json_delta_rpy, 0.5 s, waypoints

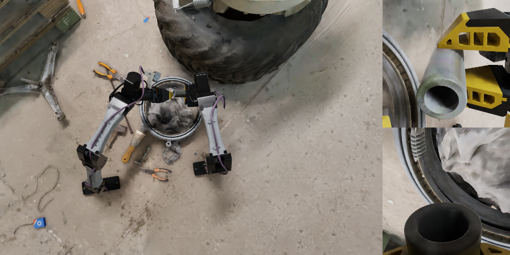R 367 -229 213, 34 40 -85, -94 19 -28, 34. L 372 -145 253, -4 -89 -45, -36 -41 84, 63. Camera 111 -217 1361, 8 -1 -100, -17 -99 -1

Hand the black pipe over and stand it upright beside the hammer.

{"right": {"rotation": {"roll": 0.1, "pitch": 0.0, "yaw": -0.1}, "grip": 0.00}, "left": {"position": {"x": 1.6, "y": -26.1, "z": -22.1}, "rotation": {"roll": 0.6, "pitch": 0.8, "yaw": 1.1}, "grip": 0.68}}
